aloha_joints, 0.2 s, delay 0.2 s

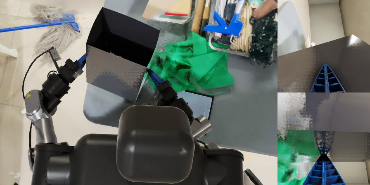R joints 8 -30 37 -101 166 12 9, 357 -28 164, 79 60 -13, 22 -7 97, 0. L joints -7 14 16 -59 -56 -68 -55, 426 199 169, 77 -64 7, -7 1 100, 0. Camera 47 0 1446, 17 1 -98, 4 -100 0
[-0.122, 0.239, 0.279, -1.038, -0.982, -1.179, -0.968, 0.00, 0.132, -0.516, 0.641, -1.764, 2.901, 0.209, 0.158, 0.00]

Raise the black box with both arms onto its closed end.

[-0.066, 0.259, 0.234, -1.062, -0.940, -1.194, -0.946, 0.00, 0.152, -0.507, 0.703, -1.726, 2.782, 0.307, -0.041, 0.00]
